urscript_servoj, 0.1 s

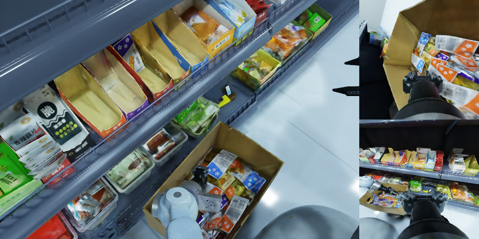R joints -113 77 72 135 19 -32 -37, 297 -340 612, 79 19 -59, 24 -97 0, 103. L joints 39 -67 26 -63 58 -26 20, 425 -23 270, 22 -65 -73, -49 58 -65, 32. Camera 228 291 1179, 38 -37 -85, -69 -72 0
servoj([-1.9651, 1.3378, 1.2516, 2.3574, 0.3291, -0.5571, -0.6475]) # right
rq_move(0) # right
servoj([0.6761, -1.1676, 0.4464, -1.1013, 1.0088, -0.4554, 0.3523]) # left
rq_move(175) # left

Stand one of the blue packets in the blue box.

servoj([0.6782, -1.1746, 0.4524, -1.0787, 1.0171, -0.4584, 0.3359]) # left
rq_move(177) # left
